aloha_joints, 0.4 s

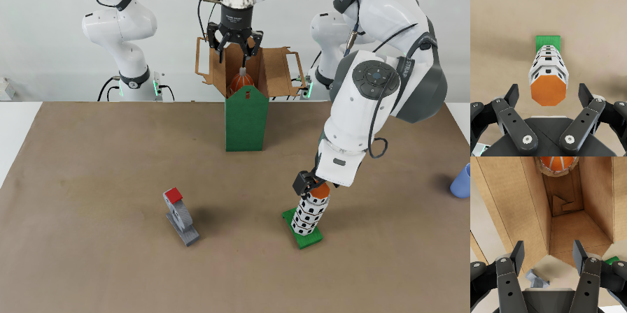R joints 11 -8 36 -100 2 92 -120, 337 -13 332, 2 -6 -100, 22 97 -5, 60. L joints -6 34 -24 -62 13 94 -45, 682 187 228, 0 -1 -100, 36 -93 1, 86. Camera 1045 -31 878, -58 3 -81, 2 100 2
[-0.113, 0.592, -0.421, -1.082, 0.221, 1.636, -0.794, 0.99, 0.188, -0.133, 0.625, -1.744, 0.035, 1.611, -2.093, 0.69]

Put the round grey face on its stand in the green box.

[-0.113, 0.592, -0.421, -1.082, 0.221, 1.636, -0.794, 0.99, 0.130, 0.101, 0.581, -1.518, -0.168, 1.566, -1.941, 0.75]
